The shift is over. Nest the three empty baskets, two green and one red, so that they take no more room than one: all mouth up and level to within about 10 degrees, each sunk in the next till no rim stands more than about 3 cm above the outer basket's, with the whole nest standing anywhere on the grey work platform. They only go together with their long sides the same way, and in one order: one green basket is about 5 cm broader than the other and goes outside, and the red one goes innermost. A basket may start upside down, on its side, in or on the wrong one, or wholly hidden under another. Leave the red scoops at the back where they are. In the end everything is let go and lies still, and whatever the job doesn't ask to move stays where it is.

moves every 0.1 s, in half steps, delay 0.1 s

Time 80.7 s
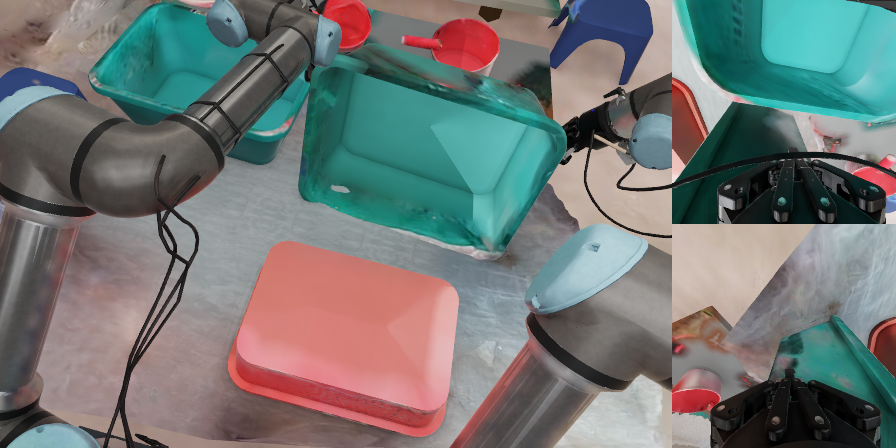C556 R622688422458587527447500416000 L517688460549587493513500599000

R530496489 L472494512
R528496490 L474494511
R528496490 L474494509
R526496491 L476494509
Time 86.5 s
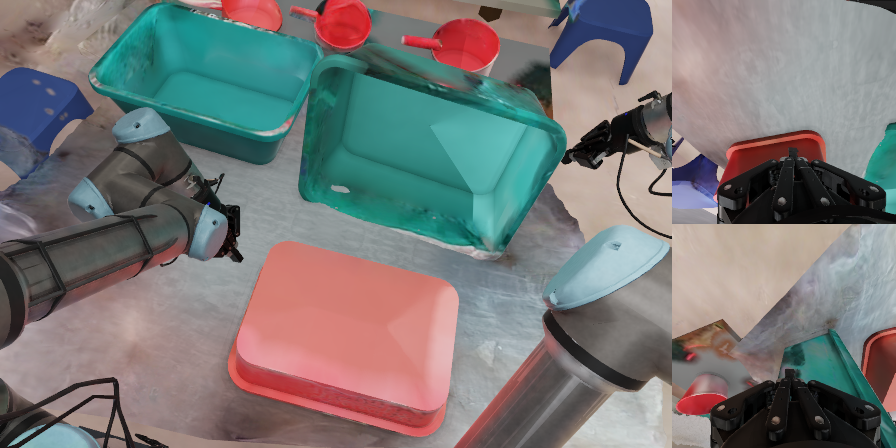C556 R634685417458587527446500416001 L473716366544587476547500588000

L492506479
L497502490
L498500494
hold
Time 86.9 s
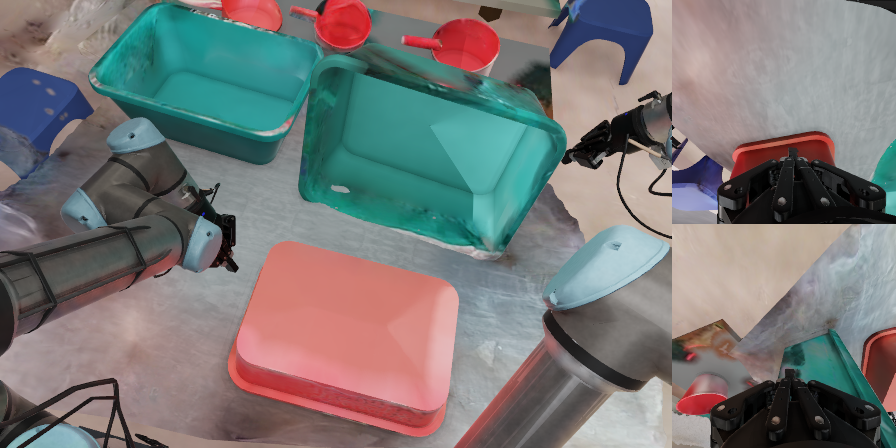C556 R634685417458587527446500416001 L472717363543587476548501588000

R496502493
R491508476499494498500
R479518446499488498500
R465532412499480496500
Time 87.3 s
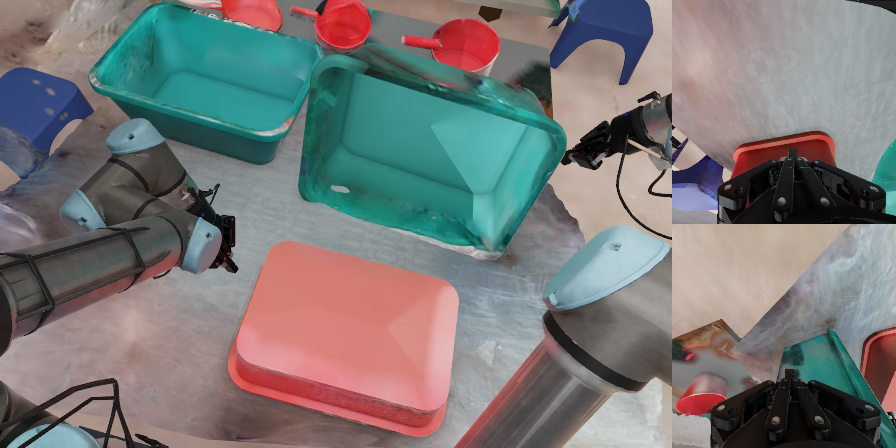C556 R634686416457587526447500415001 L472717362543587476548500588000

R450546373499472496500
R432560338499466496500
R412572306497460497500
R395582280497456497500
